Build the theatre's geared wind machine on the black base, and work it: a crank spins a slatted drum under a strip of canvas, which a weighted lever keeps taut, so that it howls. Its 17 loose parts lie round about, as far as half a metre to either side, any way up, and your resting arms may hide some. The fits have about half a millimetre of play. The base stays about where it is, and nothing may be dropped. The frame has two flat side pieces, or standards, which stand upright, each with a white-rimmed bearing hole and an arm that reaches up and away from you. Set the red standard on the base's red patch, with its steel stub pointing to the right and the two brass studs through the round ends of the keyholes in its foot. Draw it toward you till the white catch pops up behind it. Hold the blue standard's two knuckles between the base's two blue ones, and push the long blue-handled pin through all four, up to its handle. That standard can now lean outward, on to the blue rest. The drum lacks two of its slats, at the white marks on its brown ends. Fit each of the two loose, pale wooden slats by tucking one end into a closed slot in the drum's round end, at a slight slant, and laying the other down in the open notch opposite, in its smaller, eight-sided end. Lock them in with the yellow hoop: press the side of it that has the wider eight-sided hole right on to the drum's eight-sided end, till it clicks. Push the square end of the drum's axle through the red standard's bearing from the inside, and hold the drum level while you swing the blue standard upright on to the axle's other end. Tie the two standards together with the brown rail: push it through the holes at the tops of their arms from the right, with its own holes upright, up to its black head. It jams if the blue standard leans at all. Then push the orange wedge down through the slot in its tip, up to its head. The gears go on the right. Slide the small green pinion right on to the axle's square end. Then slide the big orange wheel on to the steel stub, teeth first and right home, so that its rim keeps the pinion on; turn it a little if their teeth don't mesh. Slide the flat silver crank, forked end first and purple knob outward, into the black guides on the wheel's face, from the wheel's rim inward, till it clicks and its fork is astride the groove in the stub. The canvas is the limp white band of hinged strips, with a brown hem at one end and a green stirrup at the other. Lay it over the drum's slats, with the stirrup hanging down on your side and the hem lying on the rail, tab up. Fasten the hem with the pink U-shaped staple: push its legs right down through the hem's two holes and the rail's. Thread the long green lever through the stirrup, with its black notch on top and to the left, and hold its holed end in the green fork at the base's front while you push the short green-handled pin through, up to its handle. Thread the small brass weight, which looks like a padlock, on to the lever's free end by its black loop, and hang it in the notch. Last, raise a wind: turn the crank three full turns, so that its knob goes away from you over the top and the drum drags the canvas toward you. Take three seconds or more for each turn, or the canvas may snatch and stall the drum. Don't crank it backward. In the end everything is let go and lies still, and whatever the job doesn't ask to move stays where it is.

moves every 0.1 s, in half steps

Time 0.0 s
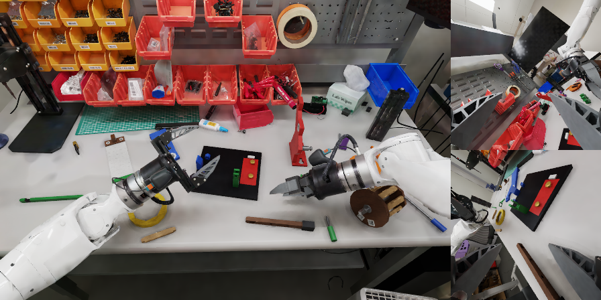C548 R536654345418557509555574539083e613585267 L491614358583466544553571453082e396616256

R510472501499504492500 L498492500501494508500
R520444500500508484500 L494486501504488516500
R524420504504510483500 L494478497506488520500
R516444502503506490500e504446480 L498486496503492512500
R518446502503506488500e496438484 L498484496501492512500
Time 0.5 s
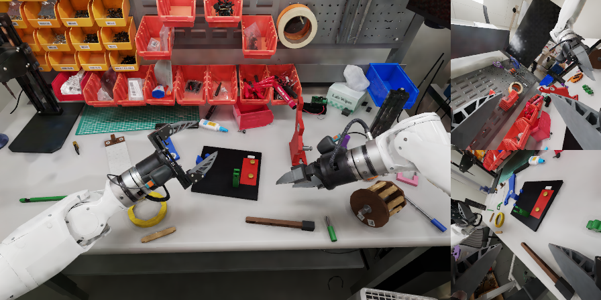C548 R540643345426566514566567534083e615576262 L490611359583476551548578459082e393609252

R526442499500508480500 L496486498502488518500
R526422503502508480500 L496476496504488522500
R516450502503506488500 L500484496503494514500
R530462501502506484500 L498482496503492514500
R550462497500510480500 L494482499504488522500
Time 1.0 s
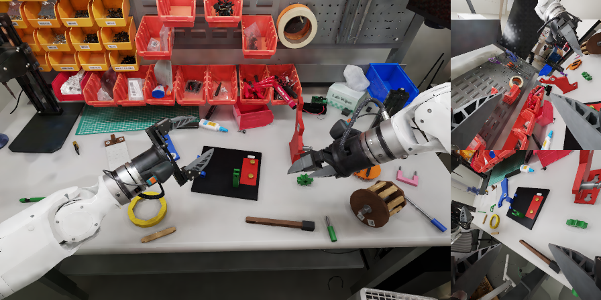C548 R548631345437575519577557529083e612561257 L488608359580488559539585465082e390600248

R550456501504510480500 L497474494504490520500
R556470500504510480500 L498478496504490520500
R568488497502510480500e476448476 L496480496502490522500
R576492498500512480500 L496476496504490524500
R576494498502512478500 L496476496504492522500
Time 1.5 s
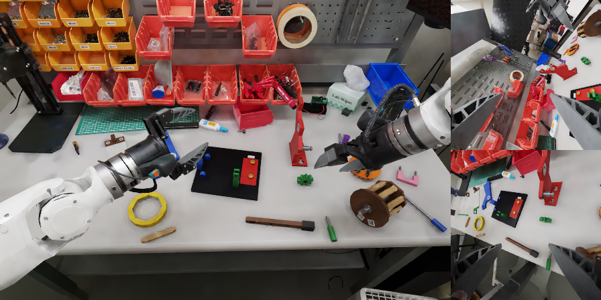C548 R564626345453585525588542522083e607548251 L487603359575501567524593471082e388590244

R576496498502510480500 L498478496502492522500
R574498497500510482500e476466484 L496478498502492522500
R550498499501508488500e471466493 L500482496503496514500
R552496501503508486500 L496486498501496514500
R566498497500510482500 L490492499500494520500
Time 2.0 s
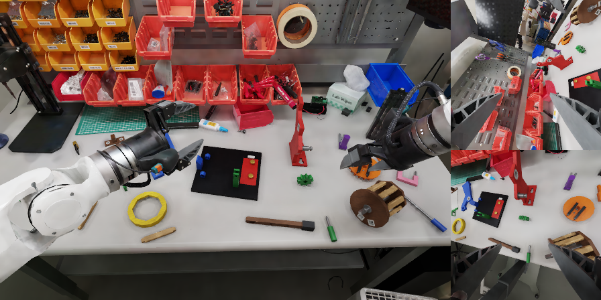C548 R580626344468590529595529515083e603541248 L485600359569513571510596473082e388586241

R576500498502510480500 L490482499502492524500
R550498499501506488500e468472497 L494488499502496516500
R518498500e458470506 L490490497502496520500
R510498499 L476498500501492532500
R504498500 L472490499502492536500
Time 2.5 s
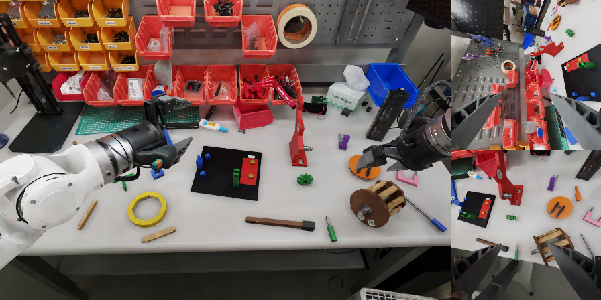C548 R588626344475592530597522511083e597537248 L480599359559529575489596473082e388584240

Re472484505 L472492499502492536500
Re465480508 L474492499502494536500
R506500499 L474494497499496534500
L472492499497496534500
L470492503497496534500
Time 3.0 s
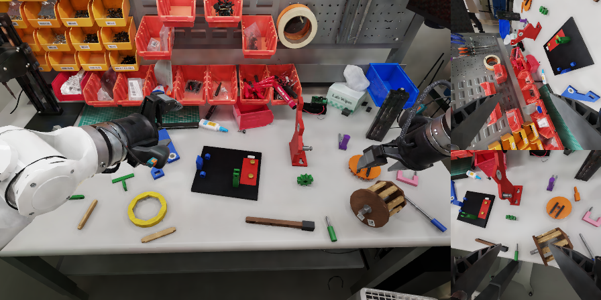C548 R588626344476592530597522511083e594535249 L472600359542548577458586469082e389591247

Re463482510 L474492503497496534500
Re455480513 L476496502495498535500
R508502497 L486508501493500535500
L488516501491500535500
L494524499489502535500
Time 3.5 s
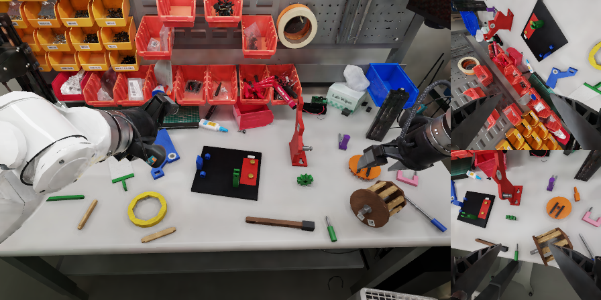C548 R588626344476592530597522511083e589533250 L466602358521563574433565464082e395598264

Re465486510 L494528501489502535500e525480548
Re459486512 L494530501487502533500e513448531
L490532501485502536500
L488534501485502536500
L488536499483502536500
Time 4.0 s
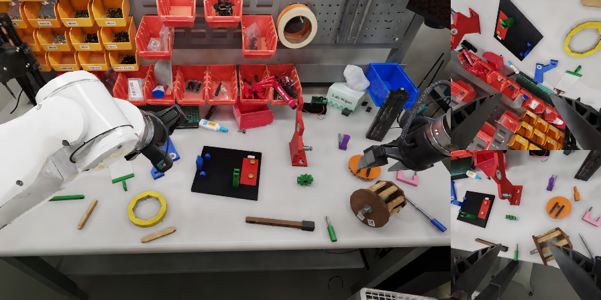C548 R588626344476592530597522511083e585532251 L464610358502575566416537460082e400585272

Re469492509 L486536499481502536500
Re467490511 L486534501481502536500
L490522501490502521500
L490518501492502517500
L490520499488502519500e529452511
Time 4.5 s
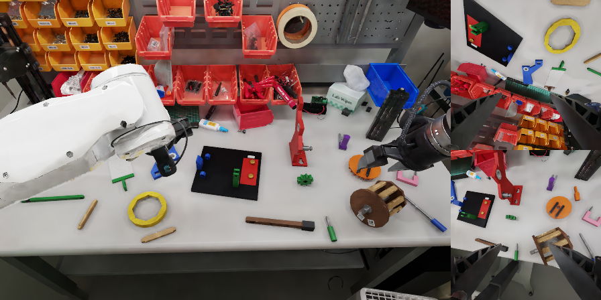C548 R588626344476592530597522511083e582531253 L462616358485581557409512459082e406569275

Re475494509 L494518501486502521500e533448513
Re473494509 L492508503493500513500
L494510501495500511500
L494512499491502513500
L496514500489502515500e531460507
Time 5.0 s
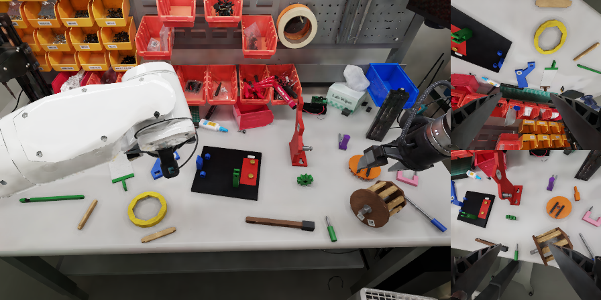C548 R588626344476592530597522511083e579531254 L461620358475583550408497461082e412561278

L492512503489500515500e535458505
Re477496508 L492508501493500511500
Re479496506 L496504500
hold
hold
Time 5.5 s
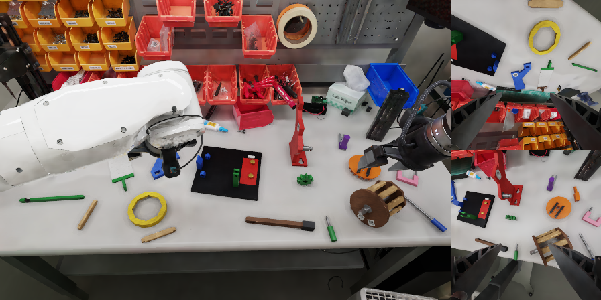C548 R588626344476592530597522511083e577530255 L460621358471583547408490461082e416557279

hold
hold
hold
hold
hold
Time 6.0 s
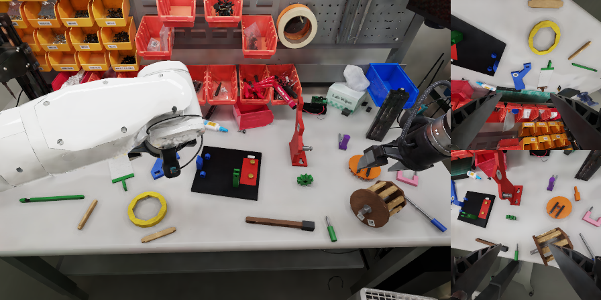C548 R588626344475592530597522511083e577531255 L460621358471583547408490461082e416557279

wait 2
R524500520506500497500
R548502537512500495500
R556504541514500495500
R558504538514500495500
R558504540514500495500
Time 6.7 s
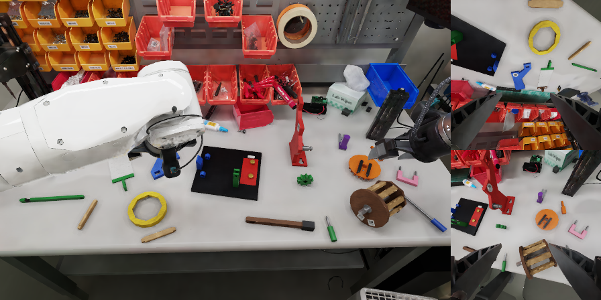C548 R599625353479589540598517515083e581534258 L460621358471583547408490461082e416557279

R556504537512502495500
R536504523506502497500
R530504519506500497500
R528502519506500497500
R528504517506500497500
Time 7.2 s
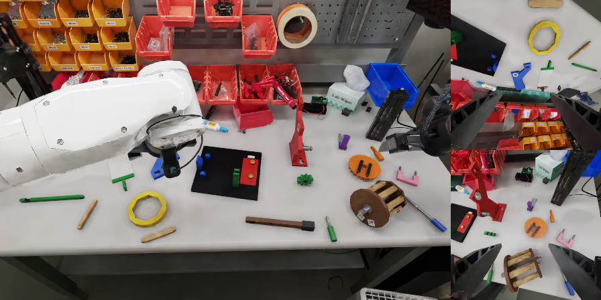C548 R607626360482587546598513516083e585537261 L460621358471583547408490461082e416557279

R524502516
R521502510504502498500
R517502508
R515502509
R515500509502500500500
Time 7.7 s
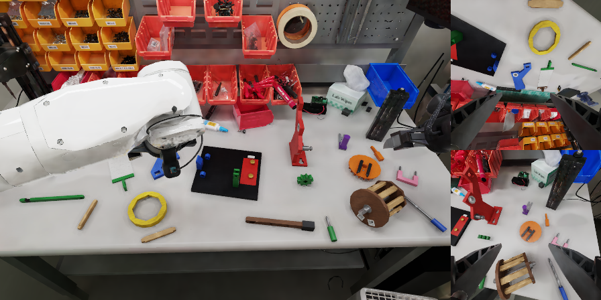C548 R611626363483586548598511516083e587539262 L460621358471583547408490461082e416557279

R515502509504500498500
R511502507
R506502503
R504500502
hold
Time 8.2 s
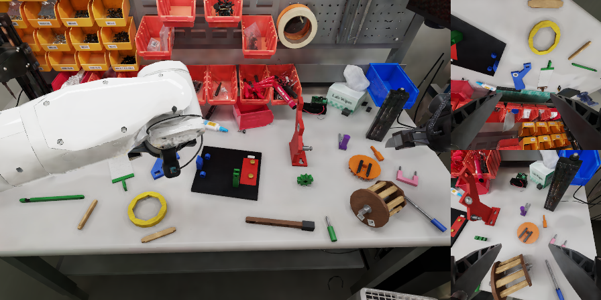C548 R613626364484585550598509516083e587540263 L460621358471583547408490461082e416557279

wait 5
R494500501
R486500499
R482498500
R480494502
R482496502
R486496501
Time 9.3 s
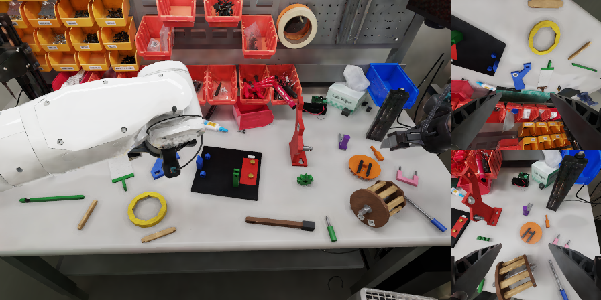C548 R610627364484585549598510515083e586539262 L460621358471583547408490461082e416557279

R492496501
R496496502
R498496502
R498496502
R498496502
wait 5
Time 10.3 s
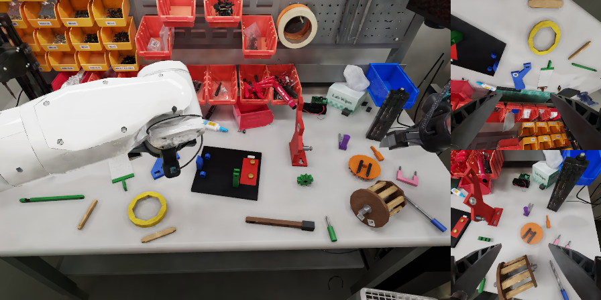C548 R609626364484585550598510516083e585538262 L460621358471583547408490461082e416557279

R473504513500502500460
R446508525500506498460
R429512529498506496460
R451512517498502498479
R451512517498502498491
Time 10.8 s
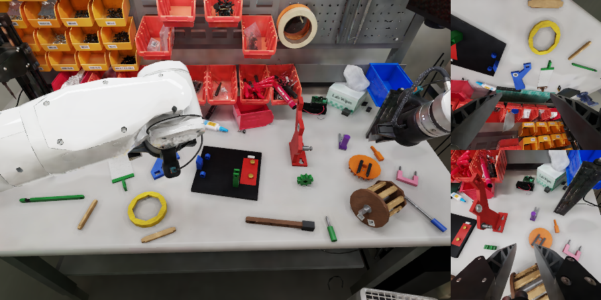C548 R598627370488585551599508511029e579537264 L460621358471583547408490461082e416557279

R446514523500506496500
R427516529498506496500
R451514517
R454512519498502496500e487504509
R448512525500506496500e487506511
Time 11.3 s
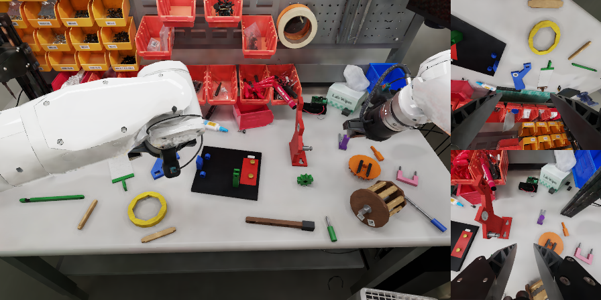C548 R585629376493586551600505505029e572538268 L460621358471583547408490461082e416557279

R427512529500506498500
R451512517
R452512519498502498500
R446514525500506498500e496516519
R433514529500504496500e498520520
